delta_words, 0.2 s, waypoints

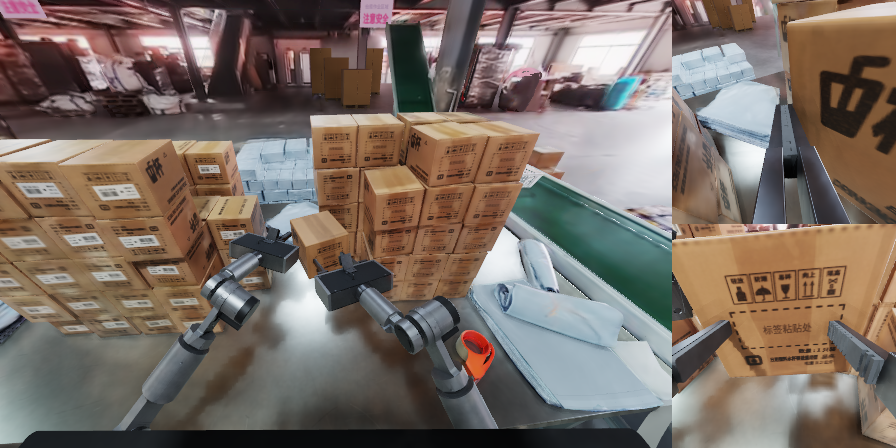R -18 447 457, -43 28 86, 90 9 43, 76. L -150 451 569, 28 30 91, 95 7 -31, 0. Base. Head 0 36. Camera 754, 0 58 81, 100 0 0

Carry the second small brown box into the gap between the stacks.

R left 2 down 11 tipnear 1 ccw 1 open 1 L left 3 down 11 near 1 tipaway 0 B500500500
